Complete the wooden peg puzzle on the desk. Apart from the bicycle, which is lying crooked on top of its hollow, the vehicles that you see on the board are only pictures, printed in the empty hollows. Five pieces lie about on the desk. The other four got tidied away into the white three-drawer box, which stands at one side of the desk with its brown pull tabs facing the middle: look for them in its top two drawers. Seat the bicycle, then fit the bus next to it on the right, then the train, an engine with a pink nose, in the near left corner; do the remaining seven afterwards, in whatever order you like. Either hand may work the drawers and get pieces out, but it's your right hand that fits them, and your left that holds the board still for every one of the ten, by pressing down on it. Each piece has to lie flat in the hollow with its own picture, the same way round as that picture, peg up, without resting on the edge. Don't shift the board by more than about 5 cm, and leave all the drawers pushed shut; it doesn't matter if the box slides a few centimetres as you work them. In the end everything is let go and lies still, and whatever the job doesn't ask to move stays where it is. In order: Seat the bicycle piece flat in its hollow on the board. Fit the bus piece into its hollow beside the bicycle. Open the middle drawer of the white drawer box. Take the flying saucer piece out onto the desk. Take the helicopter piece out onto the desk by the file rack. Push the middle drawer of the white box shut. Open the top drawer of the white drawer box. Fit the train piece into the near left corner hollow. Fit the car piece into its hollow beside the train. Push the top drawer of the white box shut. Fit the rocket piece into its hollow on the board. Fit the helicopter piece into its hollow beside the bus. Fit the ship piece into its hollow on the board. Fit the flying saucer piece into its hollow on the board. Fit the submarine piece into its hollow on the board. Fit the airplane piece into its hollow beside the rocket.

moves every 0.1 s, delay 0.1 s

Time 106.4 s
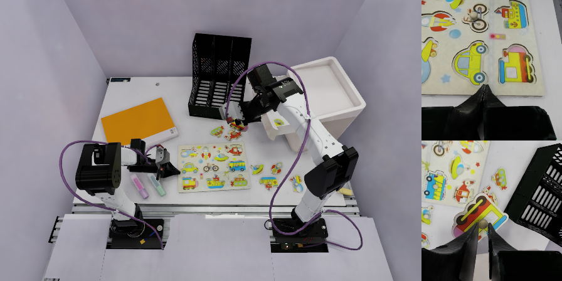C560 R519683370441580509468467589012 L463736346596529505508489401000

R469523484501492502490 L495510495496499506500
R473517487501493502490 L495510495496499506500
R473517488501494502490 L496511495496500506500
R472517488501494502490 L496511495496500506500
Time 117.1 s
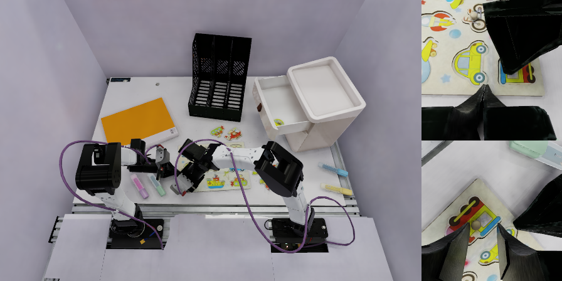C560 R469737333446580474425469559034 L463736346596529505508489401000

R510509496497500495500 L496510495497500506500
R510509495497500495500 L496510495497500506500
R510497495497500495500 L496510496497500506500
R510485495497500495500 L495510496497499506500
R510474495498500495500 L495510496497499506500
R508462497498500496500 L496510496497499506500
R510451505500505499500 L496510495497500506500
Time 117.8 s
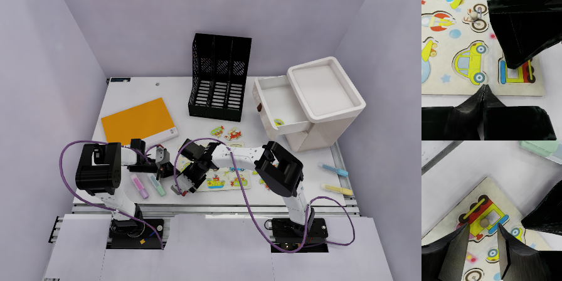C560 R472737332451583472424476560034 L463736346596529505508489401000

R515442512502511500500 L496510495497500506500
R521441515502515501500 L495510496497499506500
R526439520503520500500 L495510496497499506500
R530441526503524500500 L495510496497499506500
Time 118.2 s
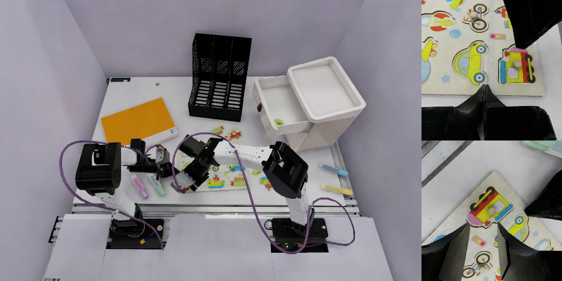C560 R476728331454584472426481565035 L463736346596529505508489401000

R526452525503521500500 L496510496497500506500
R528455525503522499500 L496510496497500506500
R531455525503523499500 L496510496497500506500
R525459521503520500500 L495510496497499506500
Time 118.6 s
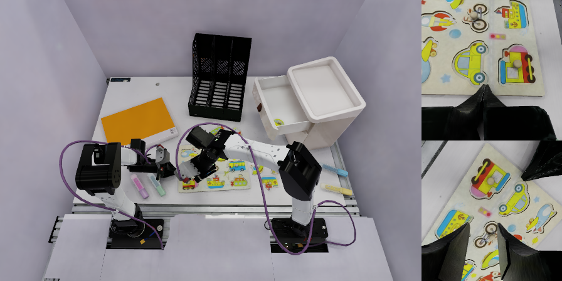C560 R483720336453586480439485578035 L463736346596529505508489401000

R528454524503522501500 L495510496497499506500
R529451525503523501500 L495510496497499506500
R524456522504519501500 L496510496497500506500
R527454524504521501500 L496510496497500506500
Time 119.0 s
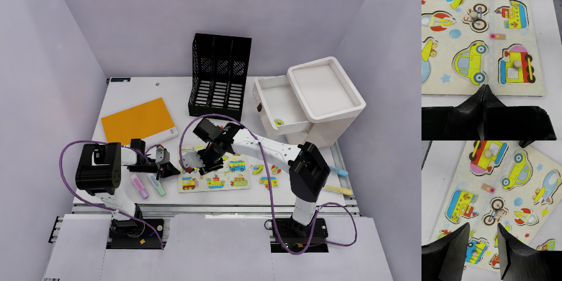C560 R490716340455588486451488587035 L463736346596529505508489401000

R530453523504523500500 L496510496497500506500
R526458519504520501500 L495510496497499506500
R530454522504522501500 L495495496497499506500
R533452522503524501500 L496479495497500507500
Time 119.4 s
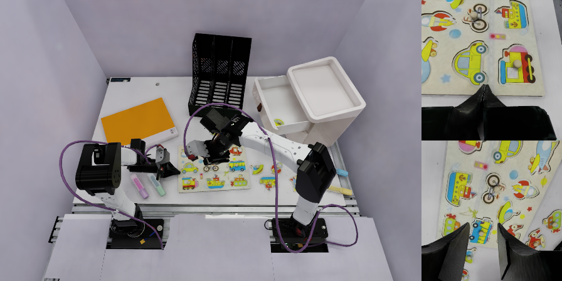C560 R498709345457590495469491595035 L463736346596529505508489401000

R538448526503527500500 L498474484500502512500
R541446527503529500500 L502470476503504514500
R533455519504522501500 L505475479504504510500
R534457515503522501500 L507486471504505510500
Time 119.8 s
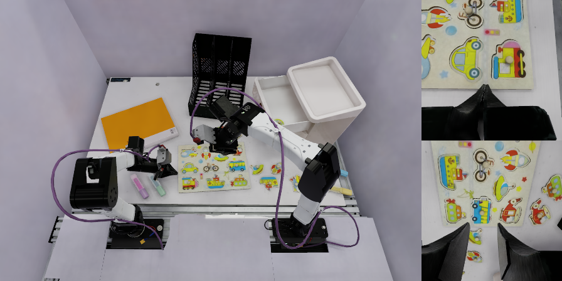C560 R505702351459591502489493599035 L461732343591541505509493401000

R536456515503523500500 L507497464504505511500
R530459514504519501500 L506500469502504509500
R533456517504521501500 L507498472507504508500
R536458516503523501500 L506500477510504507500
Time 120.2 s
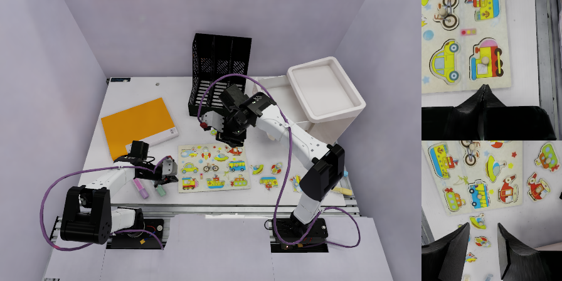C560 R513694356462592509510494599035 L462729334584554503502503400000

R531462513503519501500 L506502479507504505500
R534462516503522501500 L505497489506503501500
R535465515501523500500 L504495501
R530470512502519500500 L504496501
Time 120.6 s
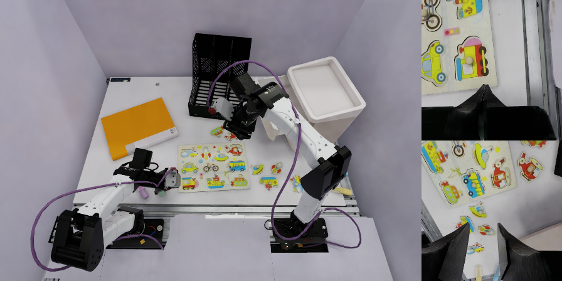C560 R520685360464592515527495596035 L463731327580560504497511401000

R534471516502522500500 L505495501500500496500
R536473514501523500500 L505494501500500496500
R540472518501527502500 L505494500500500496500
R544474521502530503500 L505495500500501496500
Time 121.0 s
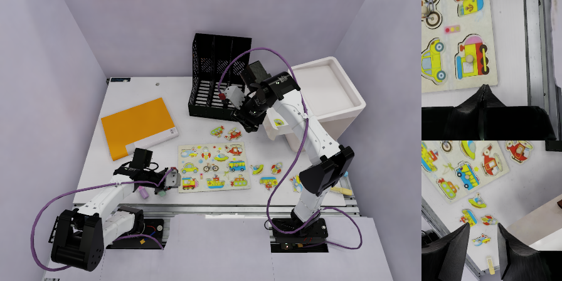C560 R528679365467592520545496589035 L463731328579561505498511401000

R545482519501530503500 L505495500500501496500
R543486519501530503500 L504495500501501496500
R541488520501530504496 L503496499
R541488522502530504500 L502498499
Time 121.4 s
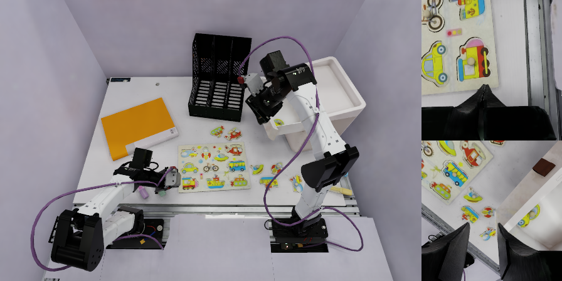C560 R538677371471592526566500575035 L463730328580559505498511401000

R540487522502529505495
R540487522502529505500
R540488522502529505500
R540490521501529506500
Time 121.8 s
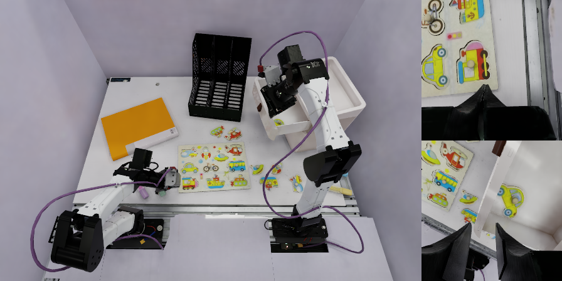C560 R551677378476592531586505551030 L464730328582558504498511401000

R531504517501523504500
R522514512502517503500
R513521508502511502500
R509510507505507502500
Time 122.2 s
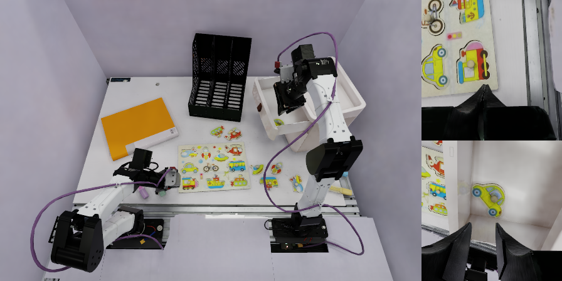C560 R560684382480594528594511531030 L464730328582557505498511401000

R506498510510505501500
R506492510512504501500
R506495507511503501500
R506494506510502501500
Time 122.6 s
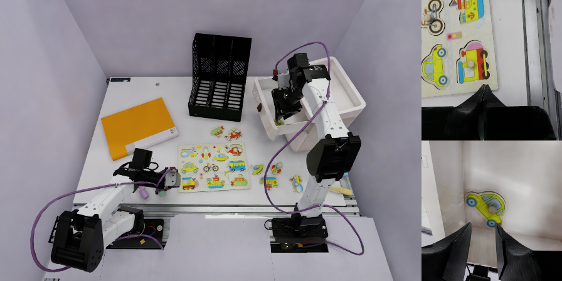C560 R560691383480595526595512528030 L464730328582557504498511401000

R506488506510502501500
R506486507510502501500
R506485506509502501500
R507488504508502501500
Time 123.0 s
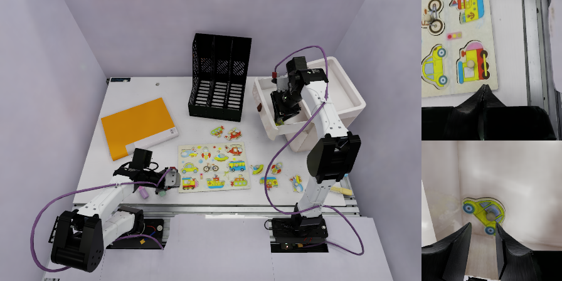C560 R560695383480595526595512528030 L464730328582557504498511401000

R507490503508502501500
R506492503507502500500
R506489504508502500500
R506483505509502500500
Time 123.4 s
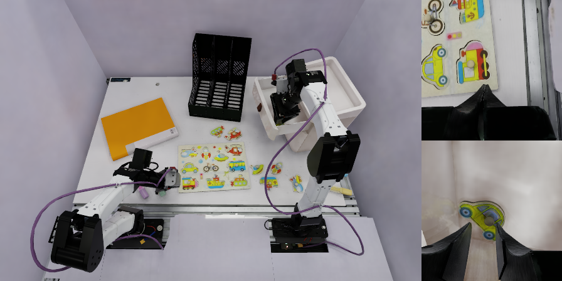C560 R560698383480595525595513528030 L464730328582557504498511401000

R506482505509502500500
R506482503508502500500
R506482503508502500500
R506482503508502500500
R506483502508502500500
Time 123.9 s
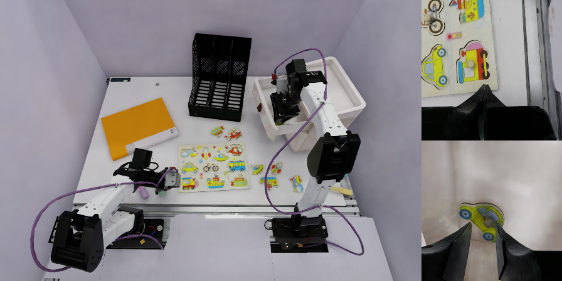C560 R560698384480595526595513528030 L464730328582557504498511401000

R505487502506501500500
R503494501503501500500
R501501502
R500505501
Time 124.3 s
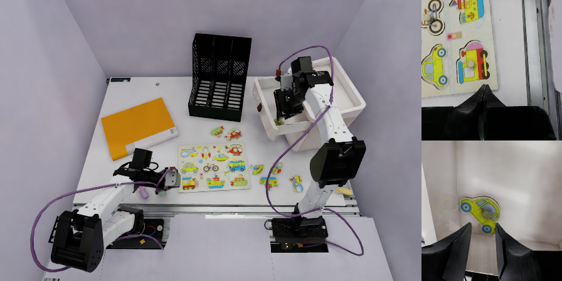C560 R561692384480592534596511527030 L464730328582557504498511401000

R500505501
R500505501
R500505500
R500504500
R500504500
R500504501
R500504500
R500503500
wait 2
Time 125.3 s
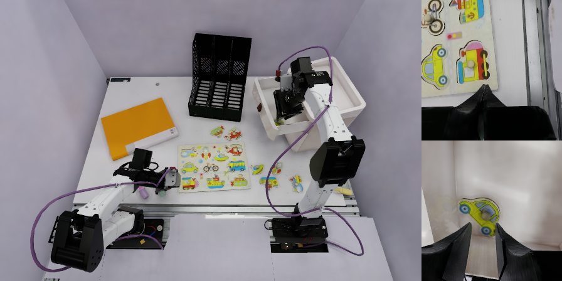C560 R561693384480592533596511527030 L464730328582557504498511401000

hold
R500505501 L499506500
R500509501 L499511501
R500513501 L499516501
R500513502 L499518502
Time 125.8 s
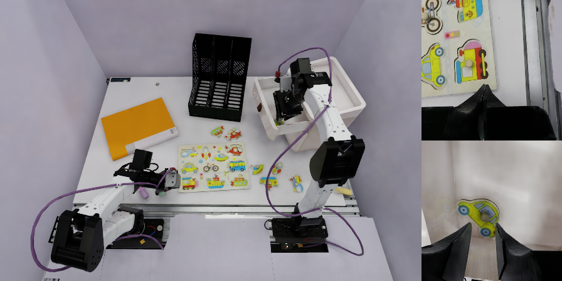C560 R561695384480593532596511527030 L464731327582558504498511401000

R500509503 L499516504
R499505504 L499514505
R499500503 L498512506
R500500503 L498512506
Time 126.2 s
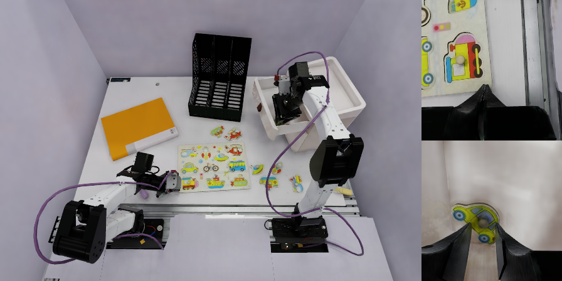C560 R561699384480593530596512526030 L464737326582558503498509400000

R500500503 L498510504
R499500503 L497510502
R500500503502499500495 L496510500501500504500
R500500503502499500495 L495510499500500504500
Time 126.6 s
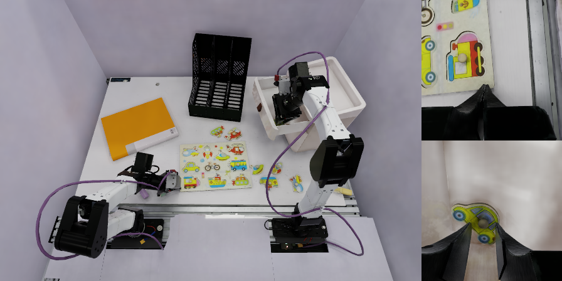C560 R561699384480593531596512526030 L464737328584555504498511401000

R500500503 L495510499499500504500
R499500503 L494510499499500504500
R500500502 L494510498499500505500
R500500502 L494509498500500505500
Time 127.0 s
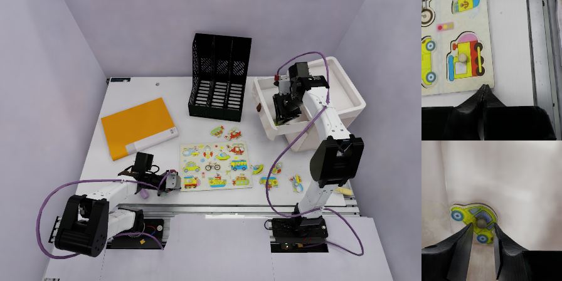C560 R561699384480593531596511526025 L465737328584554504498512401000

L494509497499499505500
L494509497499499505500
L494509498499499505500
L494509498499499505500
L494509498499499505500
R500500501501499500475 L494509498499499505500
R500500501501499500475 L494509498499499505500
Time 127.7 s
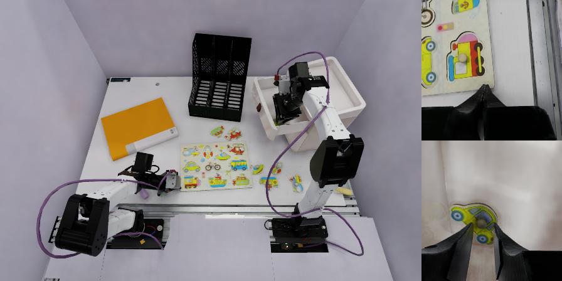C560 R561699384480593532596511526020 L465737328584554504497512401000

R499500500501499500485 L494509498499499505500
R500500499500499500488 L494509498499499505500
R500500499500499500489 L494509498499499505500
R500500499500499500489 L493509498499499505500
R501495502 L494509498499499505500
R503489504 L494509498499499505500
R504484506 L494509497499499505500
R506479508 L494509498499499505500
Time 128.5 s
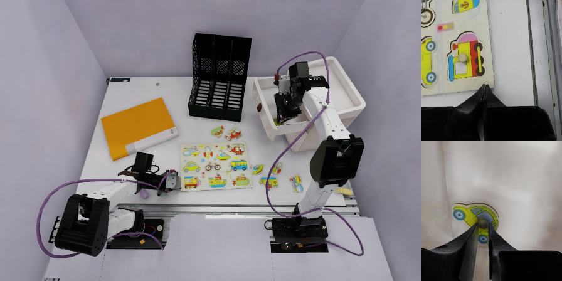C560 R561699385480593532596511527012 L465737328584554504497512401000

R505466505503499501490 L494509498499499505500
R503455500504499501490 L494509498499499505500
R501456496504499501490 L494509498499499505500
R500452494505498502490 L494509498499499505500
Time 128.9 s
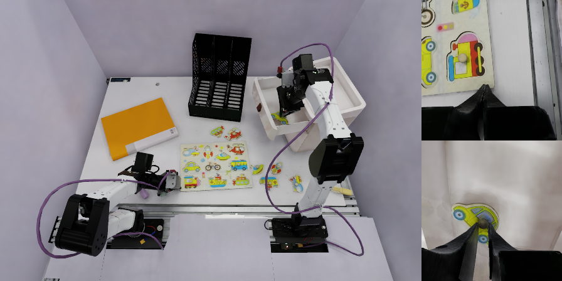C560 R563693388481592535596510526012 L465737328584554504497512401000

R500454491504498502490 L494509498499499505500
R500459491503498502490 L494509498499499505500
R488464488501496502490 L494509498499499505500
R475471482499494502490 L493509498499499505500
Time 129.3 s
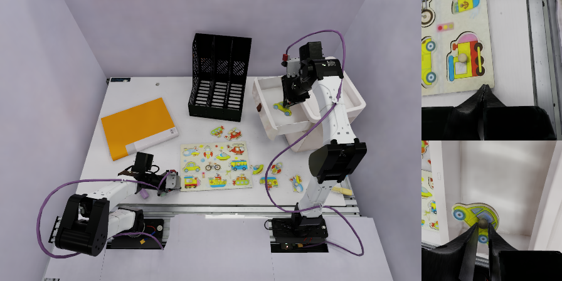C560 R563678389480588544596509527012 L465737328584554504497512401000

R472479481497493501490 L493509498499499505500
R462486478497491501490 L494509498499499505500
R458490477497491501490 L494509497499499505500
R455494477496492501490 L494509497499499505500
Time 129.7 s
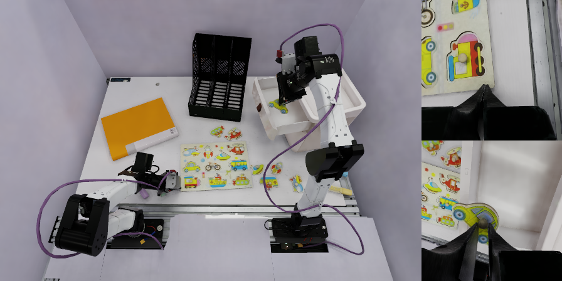C560 R555673386477588542594509534012 L465737328584554504497512401000

R454494477497492500490 L494509497499499505500
R455494477498493500490 L494509498499499505500
R455494478499493500490 L494509497499499505500
R457498480499493500490 L494509498499499505500
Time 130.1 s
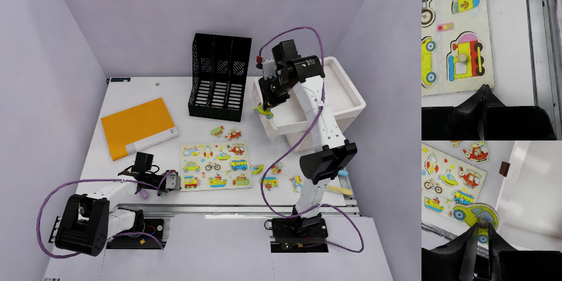C560 R541673381472589537590510543012 L465737328584554504497512401000

R458503481499493500490 L494509498499499505500
R459507482499494500490 L493509498499499505500
R461515485499494499490 L493509498499499505500
R462518486500495500490 L494509498499499505500
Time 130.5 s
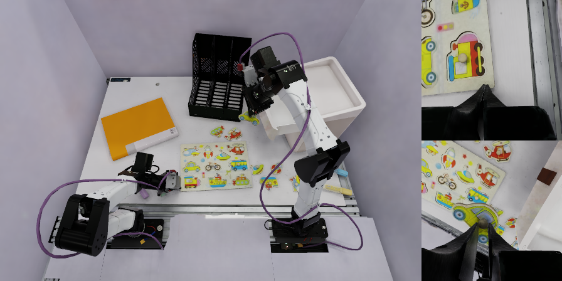C560 R527676375470590532585510552012 L465737328584554504497512401000

R463520489501495500490 L494509497499499505500
R464519490502495501490 L494509497498499505500
R463515491504495502490 L494509497498499505500
R462515491504495503490 L494509497499499505500
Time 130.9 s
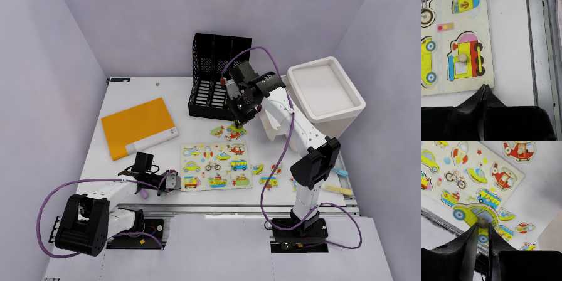C560 R517687370470592525581510557012 L465737328584554504497512401000

R472506494504497503490 L494509497498499505500
R471506494504497503490 L494509498498499505500
R470509495504496503490 L496505498499500503500
R465517491502495502490 L497505498499500503500
